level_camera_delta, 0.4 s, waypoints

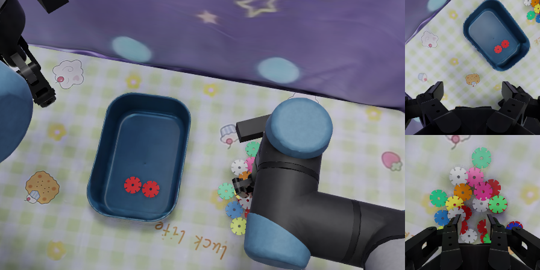R 115 748 193, 0 100 0, 97 0 26, 37. L -230 491 280, -1 100 -1, 63 0 -78, 85. Camera 802, 0 93 37, 100 0 0

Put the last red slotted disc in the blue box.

R528517483500509500499
